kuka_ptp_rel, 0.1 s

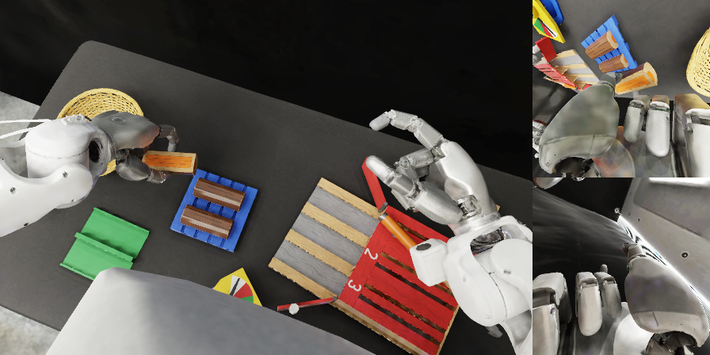R joints 92 -58 -18 103 -14 -7 28, 454 -59 358, -8 98 17, -94 -13 32, 50, tips -49 -67 197, -47 -128 196, -21 -78 98, -2 -81 93, 17 -87 81. L joints 41 -67 34 101 -97 10 -19, 429 263 112, 0 -30 -95, 96 25 -8, 36, tips -47 77 196, -45 123 195, -19 78 100, 0 81 94, 19 84 83. Camera 197 -11 842, 34 12 -93, 34 -94 0

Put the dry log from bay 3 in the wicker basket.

R: GRIP(52.6)
L: PTP_REL {A1 -0.05, A2 -0.05, A3 0.08, A4 -0.03, A5 -0.05, A6 -0.04, A7 0.04}
L: GRIP(17.9)
